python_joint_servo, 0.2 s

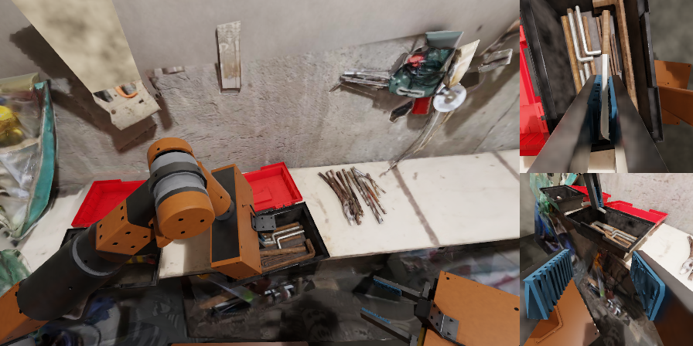R joints 92 -98 -40 -115 63 114 -78, 318 -276 121, 51 74 -43, 82 -57 1, 49. L joints -121 -114 145 -85 -20 103 17, 427 -83 95, 4 -31 -95, -99 -10 -1, 5. Camera 253 -85 566, 59 -1 -81, -1 -100 0
right.servo_j([1.613, -1.716, -0.699, -2.015, 1.097, 1.992, -1.364])
right.gripper.move(0.049)
left.servo_j([-2.107, -1.984, 2.526, -1.486, -0.349, 1.804, 0.305])
left.gripper.move(0.005)

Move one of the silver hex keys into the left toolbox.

right.gripper.move(0.050)
left.servo_j([-2.118, -1.988, 2.516, -1.506, -0.356, 1.831, 0.294])
left.gripper.move(0.000)
